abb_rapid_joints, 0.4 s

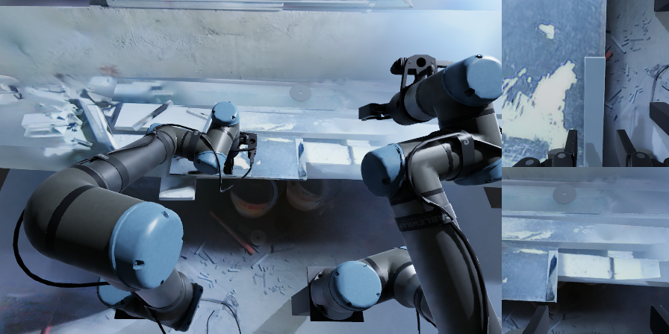R joints -73 -54 -111 -78 84 14, 373 -358 435, 48 2 -88, 2 -100 -1, 87. L joints -107 -98 -120 -51 92 75, 412 43 90, 0 0 -100, -100 2 0, 38. Camera -92 -35 1033, 47 0 -88, 1 -100 0
T_ROB_R: MoveAbsJ [-73.1,-54.3,-110.8,-78.2,84.1,14.0], vmax, fine, tool0;
T_ROB_R: g_MoveTo 87.0;
T_ROB_L: MoveAbsJ [-106.7,-98.4,-120.4,-50.9,91.5,74.5], vmax, fine, tool0;
T_ROB_L: g_MoveTo 37.8;

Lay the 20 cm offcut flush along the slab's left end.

T_ROB_R: g_MoveTo 87.6;
T_ROB_L: MoveAbsJ [-104.3,-95.8,-117.5,-56.2,91.7,69.8], vmax, fine, tool0;
T_ROB_L: g_MoveTo 37.2;
